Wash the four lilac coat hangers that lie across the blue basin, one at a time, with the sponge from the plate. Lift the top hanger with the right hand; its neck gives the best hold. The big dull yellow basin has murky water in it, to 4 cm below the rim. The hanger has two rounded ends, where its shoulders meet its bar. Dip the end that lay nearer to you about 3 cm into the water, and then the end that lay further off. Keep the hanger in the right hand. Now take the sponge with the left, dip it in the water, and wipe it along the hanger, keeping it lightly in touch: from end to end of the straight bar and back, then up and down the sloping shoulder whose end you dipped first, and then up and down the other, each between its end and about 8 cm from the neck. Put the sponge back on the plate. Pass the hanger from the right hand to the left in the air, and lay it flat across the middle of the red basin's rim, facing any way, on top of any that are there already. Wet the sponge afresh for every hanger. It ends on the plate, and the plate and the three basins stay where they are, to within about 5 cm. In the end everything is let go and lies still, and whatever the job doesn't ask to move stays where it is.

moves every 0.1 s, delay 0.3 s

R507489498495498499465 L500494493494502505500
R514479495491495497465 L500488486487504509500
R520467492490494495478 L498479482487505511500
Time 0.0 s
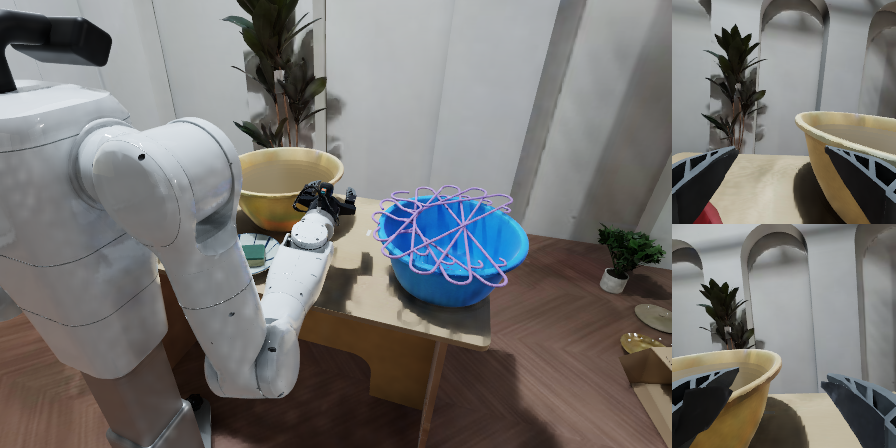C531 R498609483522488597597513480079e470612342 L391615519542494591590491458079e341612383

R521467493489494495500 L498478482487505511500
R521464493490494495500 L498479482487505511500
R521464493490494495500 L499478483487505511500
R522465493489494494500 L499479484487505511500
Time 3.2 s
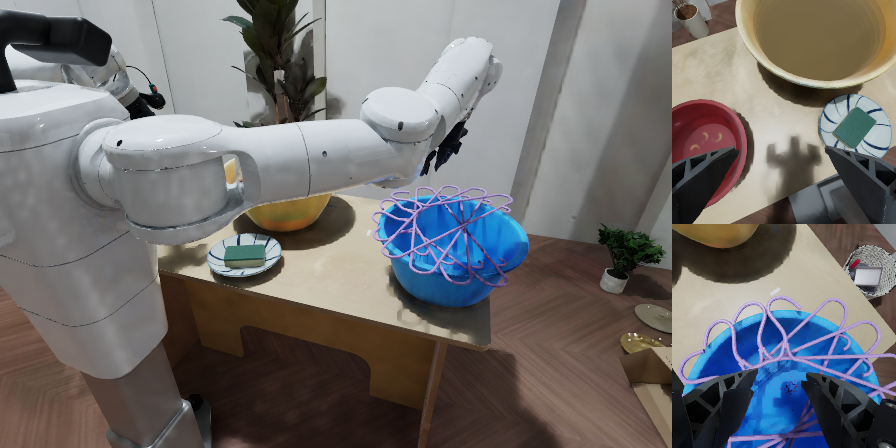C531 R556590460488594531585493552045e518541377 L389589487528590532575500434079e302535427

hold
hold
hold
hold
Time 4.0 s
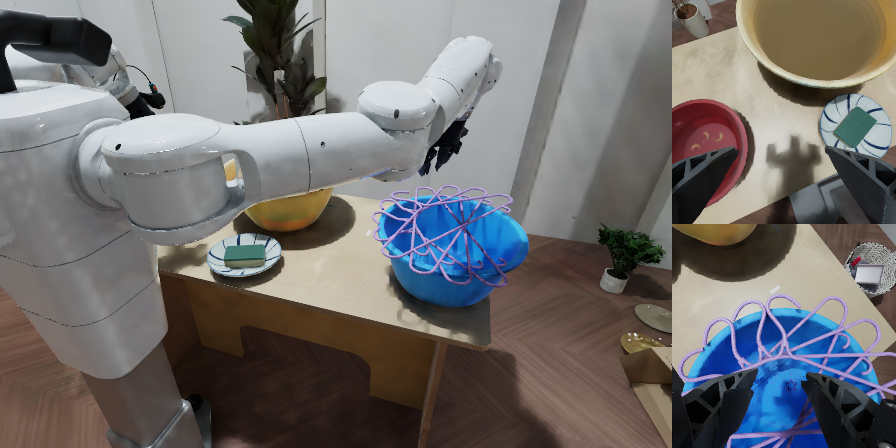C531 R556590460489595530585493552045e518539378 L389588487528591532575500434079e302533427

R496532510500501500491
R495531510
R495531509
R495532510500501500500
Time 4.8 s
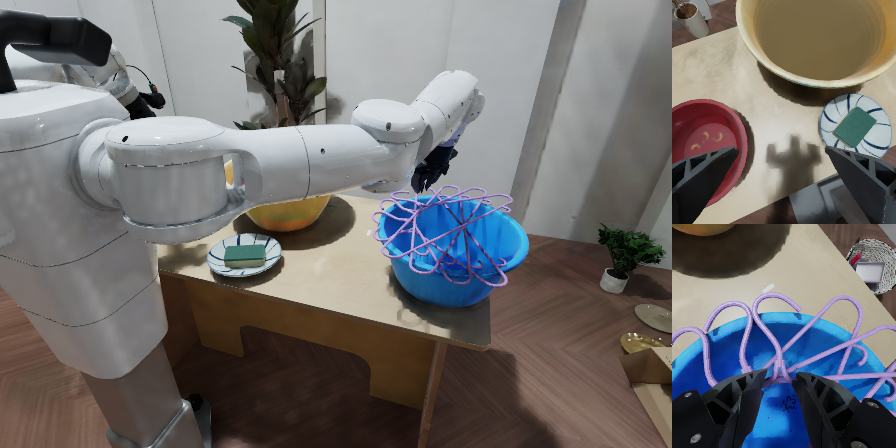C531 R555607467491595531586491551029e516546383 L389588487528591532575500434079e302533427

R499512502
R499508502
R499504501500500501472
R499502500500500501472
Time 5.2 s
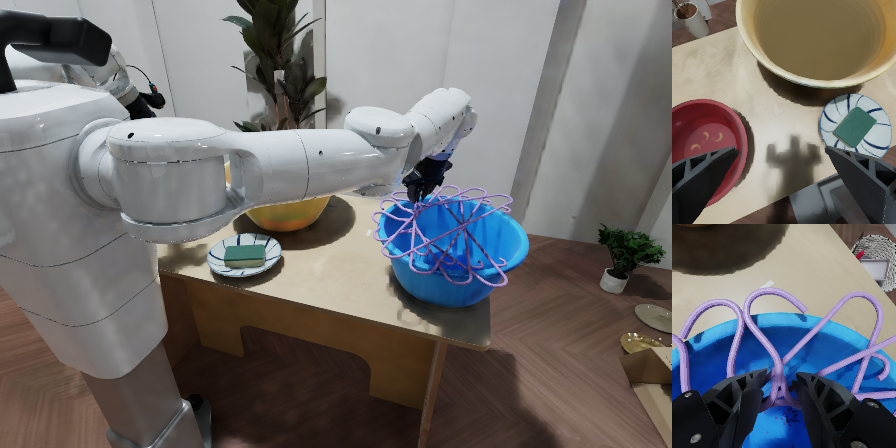C531 R554616470491595531586491551029e513549387 L389588487528591532575500434079e302533427

R500501499500500500485e502498497
R499501499500500500487e503498497
R502501497499500499487
R502501499500501500487
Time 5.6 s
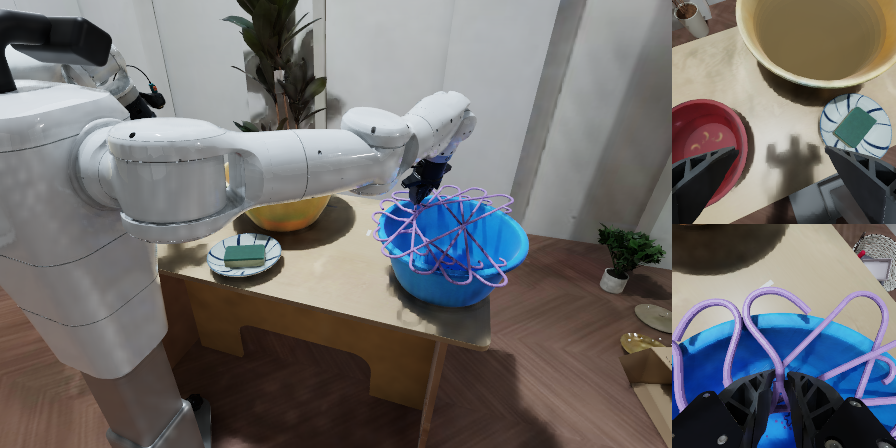C531 R553616471490594532586492550014e512550388 L389588487528591532575500434079e302533427

hold
hold
hold
hold
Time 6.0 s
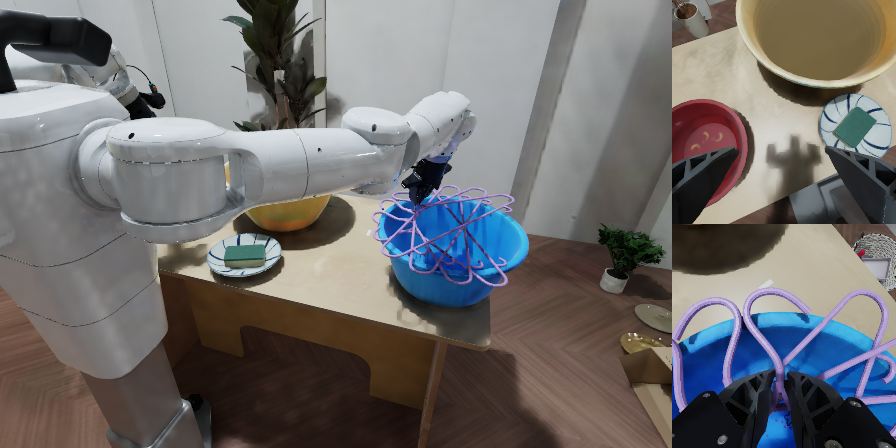C531 R554616470491595531586492550014e512549388 L389588487528591532575500434079e302533427

R499493500
R499485500
R498470502501499500490
R497461503502500500490
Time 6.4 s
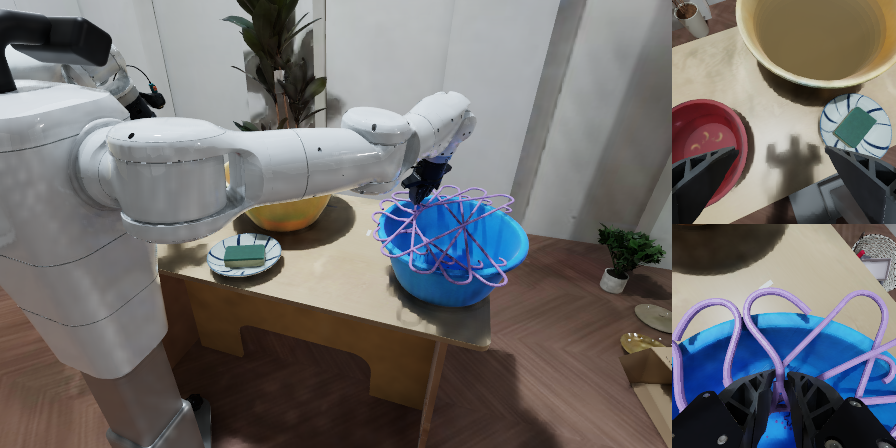C531 R554616470491595531586492550014e512549388 L389588487528591532575500434079e302533427

R490454510506500500490
R483451514508499500490
R474452520511498500490
R470455523512498500490
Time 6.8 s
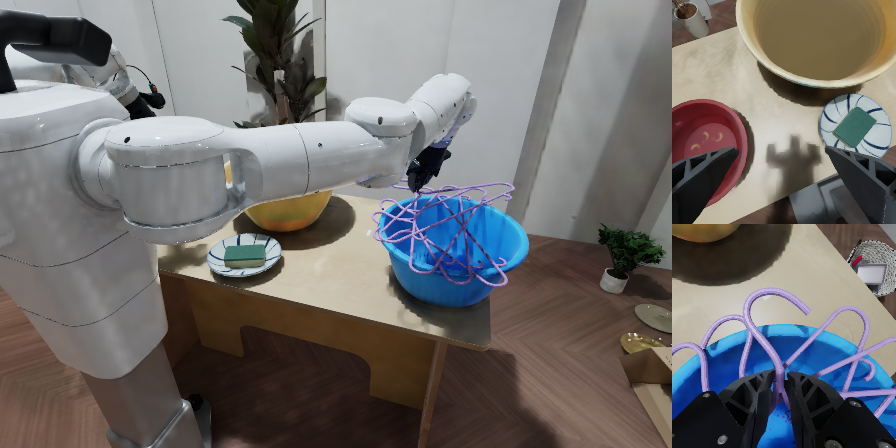C531 R551603471491594533586491550014e515545384 L389588487528591532575500434079e302533427

R467458523512498500490
R467458524513498500490
R467458524513498500490
R467460523512498501490
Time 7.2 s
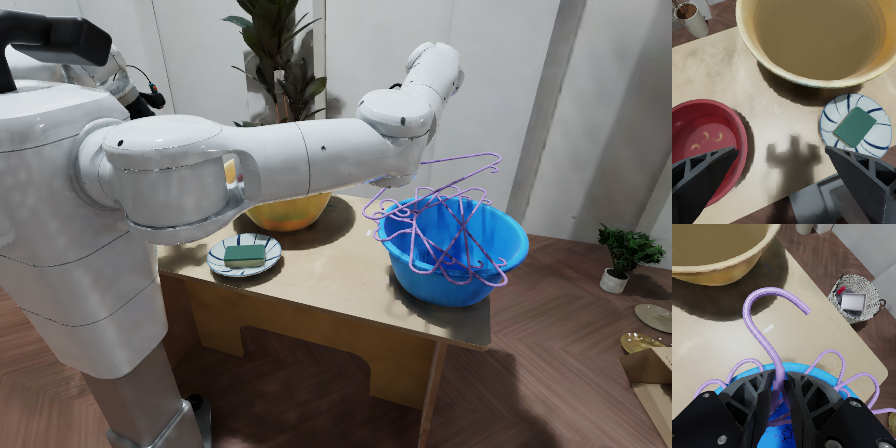C531 R541588479490589545586485549014e518542379 L389588487528591532575500434079e302533427

R466461523512498501490
R466460523512498500490
R464460523512497500490
R465460524512497501490
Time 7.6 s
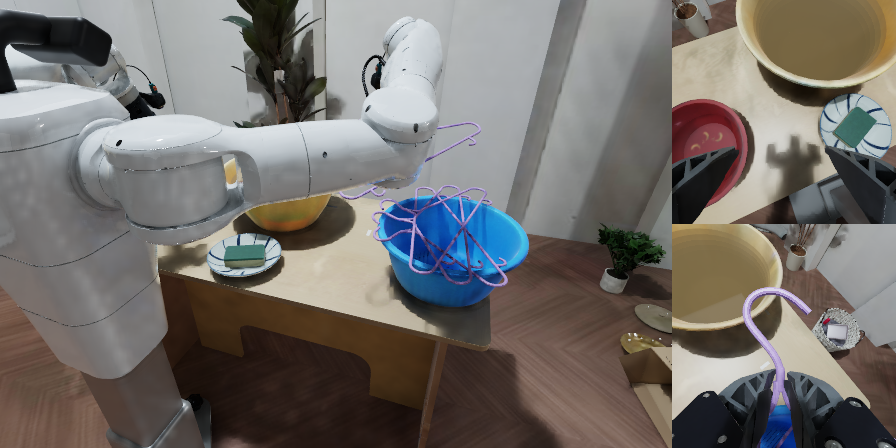C531 R528572488489580559585476548014e519541377 L389588487528591532575500434079e302533427

R465461524512498501490
R465461523512498501490
R477476513507498500490e497496506
R491491504e500495501
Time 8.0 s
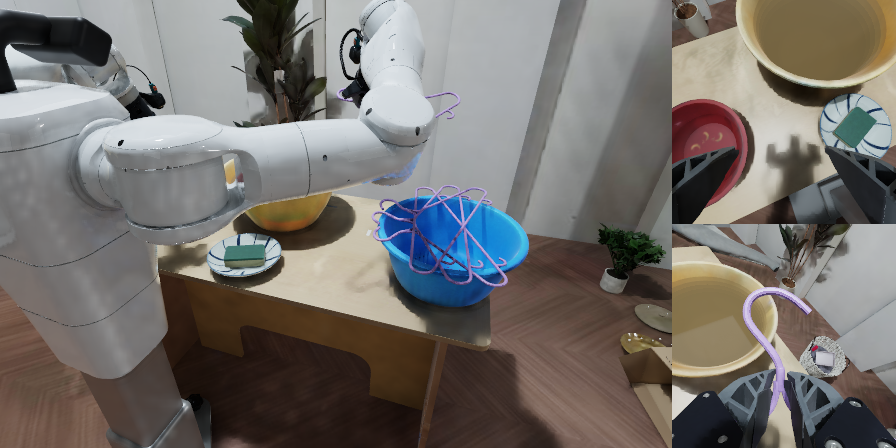C531 R515557498487569572584469545014e518541379 L389588487528591532575500434079e302533427

R501498501
R502497500
R502498500
R501498500
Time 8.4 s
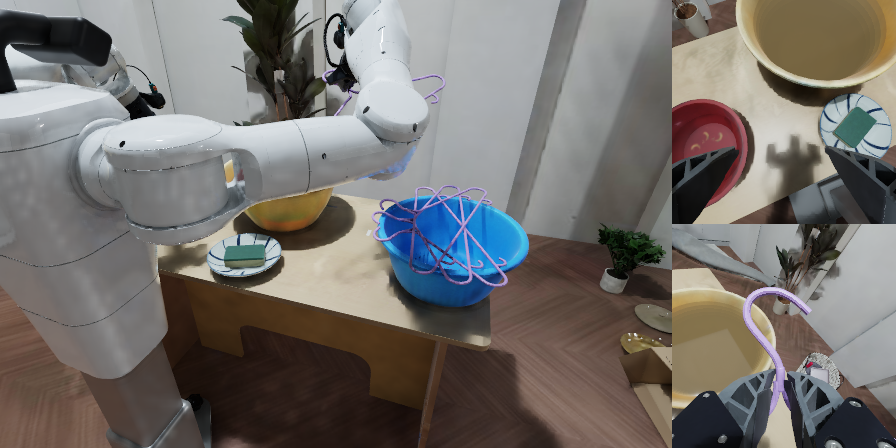C531 R507550502485563576583466544014e516540382 L389588487528591532575500434079e302533427

R501498500
hold
hold
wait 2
R488501509506500501490 L512501493500507500500
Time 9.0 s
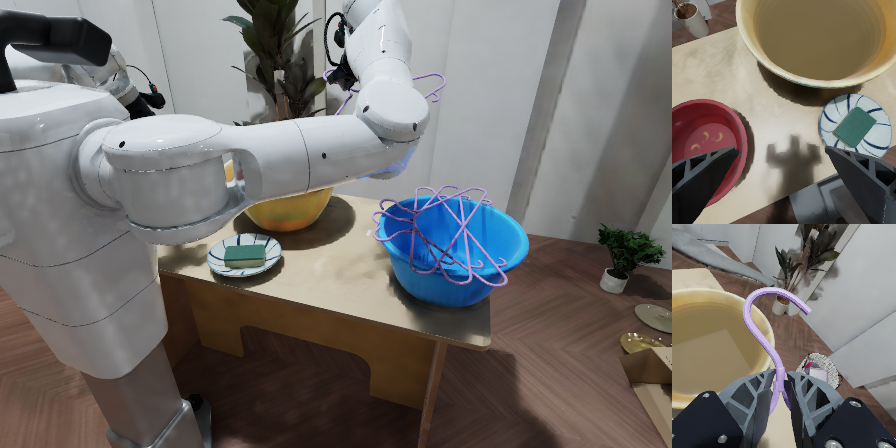C531 R508549503486563577583465544014e516542382 L389588487528591532575500434079e303532428

R475503518512499501490 L523502486500513500500
R469508518511497501490 L524503484500513501500
R467508518511497501490 L523506485500512501500
R467506519513498501490 L524509485500513501500
R465508519512497501490 L524510484500513500500
R466509519511497501490 L522512486500511500500
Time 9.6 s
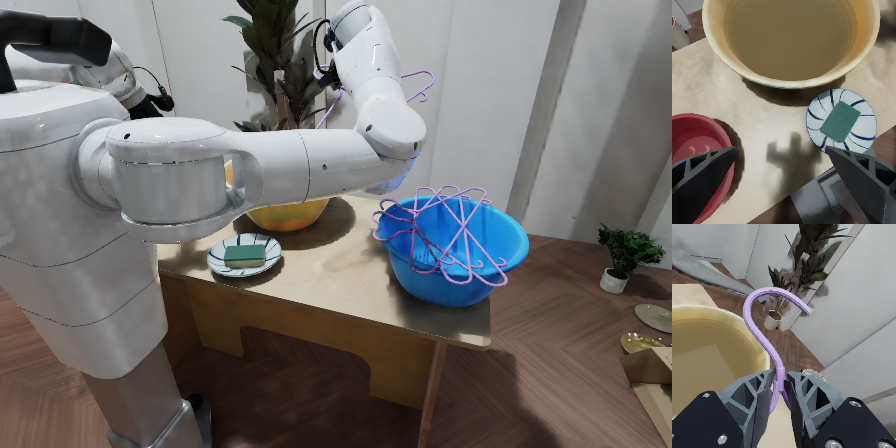C531 R499549510485548587583458537014e515549383 L398589482533590527562500422079e306529430

R467507520512497501490 L520515486499511500500e512488510
R467509520512497501490 L519517487499510501500e513487510
R468512519512498501490 L515518489500509501500
R469516518511498501490 L515519490500508500500
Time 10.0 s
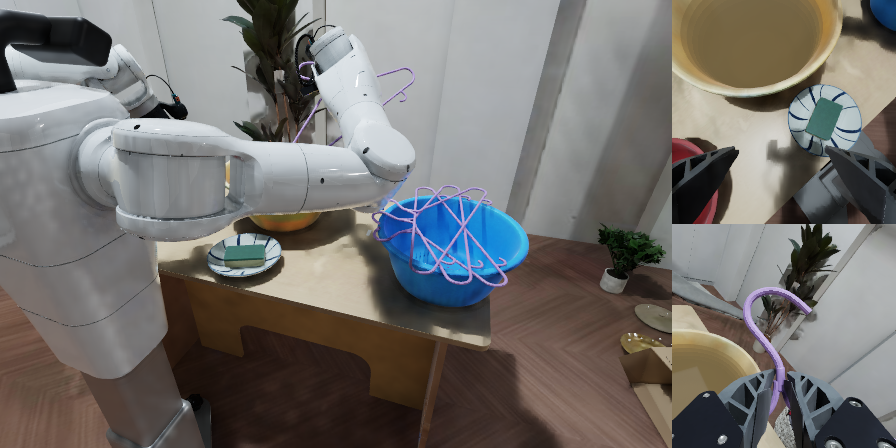C531 R488550517483533593582453532014e512557386 L407593477537590521550500413079e309527434

R469520517510498501490 L514521490499508500500
R472526516509498501490 L513521490500507501500e515490510
R474529515508498501490 L511521492500506501500e516488509
R478533514506499501490 L508520493500506501500
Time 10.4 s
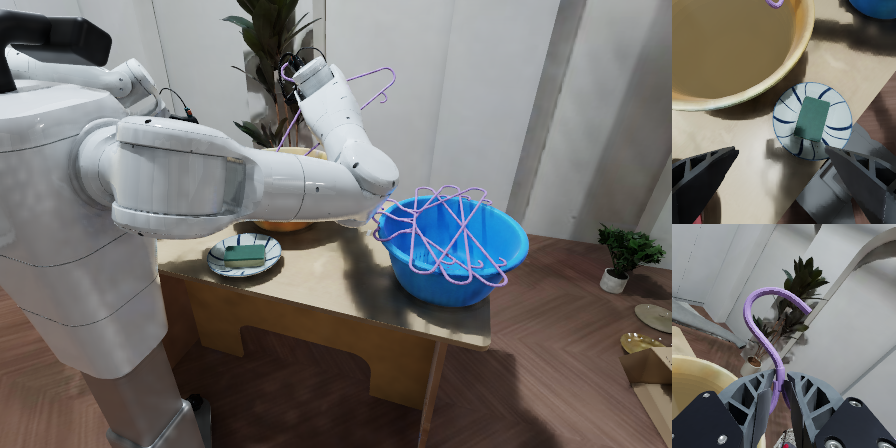C531 R477553525480515597582448525014e507565389 L414600473540590516538500408079e314524438

R479534512505499500490 L508520494499505501500
R482536510504499500490 L507521493499504501500
R485537509503499500490 L507520494500504500500
R488533507 L506520494500504500500
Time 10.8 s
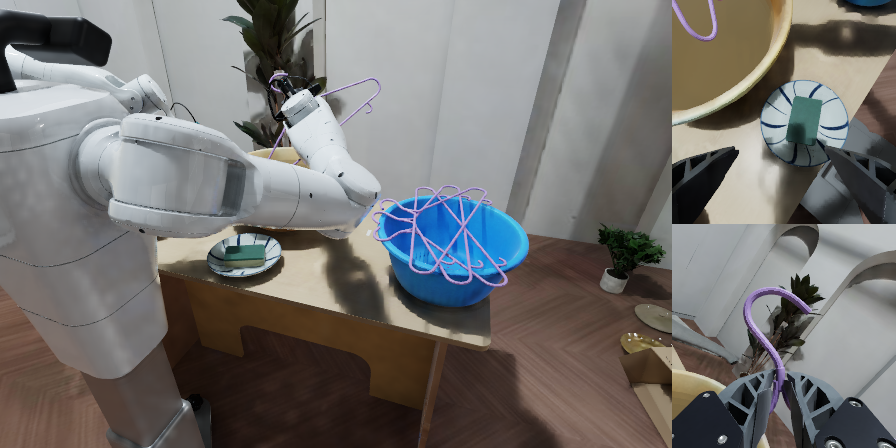C531 R468562531478503598581445520014e501573392 L418608470541590513530500405079e320522442

R490529505501500501490 L506520495499504501500
R492505502500500504490 L505519495499503501500e513501508
R493488499497500506490 L505518496500503500500
R492468498497500509490 L504518496500503500500
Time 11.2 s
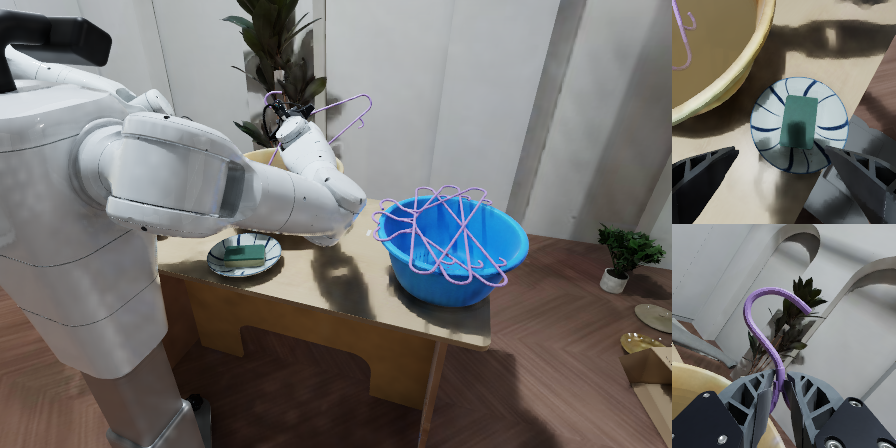C531 R463574535477498597581445518014e495577394 L422615468541590511524500403079e324523445

R491463497497500512490 L504517495499503501500
R489465497497499515490 L504516496
R486470496496499517490 L505516497500503500500
R486477496495499518490 L504515497
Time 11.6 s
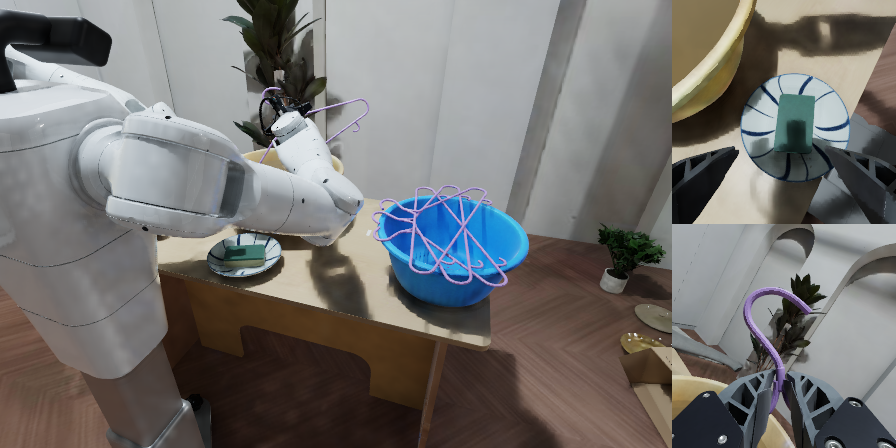C531 R461568534479501598588457519014e494577395 L424623466542591508519500402079e329524448

R486483496495500519490 L503514496499502501500
R487492496494500519490 L503513496500502501500
R485495496494499518490 L504513497500503500500
R487498496494500518490 L503512497
